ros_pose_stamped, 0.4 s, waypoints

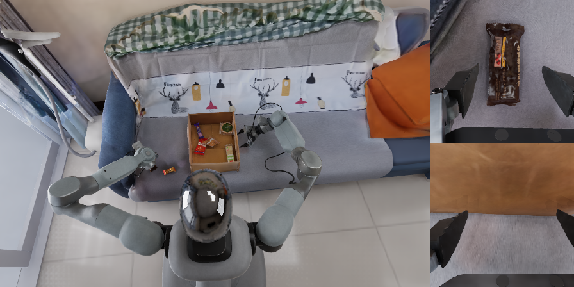R 584 -173 47, -5 70 -71, 100 7 0, 92. L 468 373 51, 32 21 -92, 57 -82 1, 69. Camera -84 -27 1313, 46 0 -89, -3 -100 -1
right_pose: {position: {x: 0.5845, y: -0.1731, z: 0.0470}, orientation: {x: -0.632, y: -0.675, z: -0.260, w: 0.278}}
right_gripper: {position: 0.0918}
left_pose: {position: {x: 0.4677, y: 0.3733, z: 0.0510}, orientation: {x: -0.935, y: -0.296, z: -0.189, w: 0.055}}
left_gripper: {position: 0.0687}

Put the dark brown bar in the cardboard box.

right_pose: {position: {x: 0.5845, y: -0.1730, z: 0.0470}, orientation: {x: -0.632, y: -0.675, z: -0.260, w: 0.279}}
right_gripper: {position: 0.0922}
left_pose: {position: {x: 0.4695, y: 0.3819, z: 0.0106}, orientation: {x: -0.937, y: -0.286, z: -0.190, w: 0.058}}
left_gripper: {position: 0.0680}
